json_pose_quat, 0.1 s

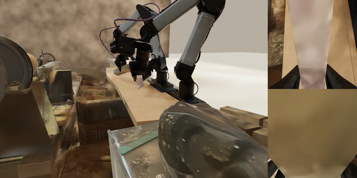R 184 -298 107, -5 41 -91, -99 -16 -2, 74. L 168 -11 99, -3 -59 -80, -100 2 2, 37. Camera 356 782 263, -19 -95 -25, -98 20 -1
{"right": {"position": [0.184, -0.298, 0.107], "rotation": [0.147, -0.747, 0.630, 0.155], "gripper": 0.074}, "left": {"position": [0.168, -0.011, 0.099], "rotation": [0.229, 0.668, -0.676, 0.212], "gripper": 0.037}}

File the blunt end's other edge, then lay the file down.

{"right": {"rotation": [0.146, -0.747, 0.630, 0.155], "gripper": 0.034}, "left": {"position": [0.161, -0.009, 0.093], "rotation": [0.227, 0.689, -0.663, 0.185], "gripper": 0.034}}
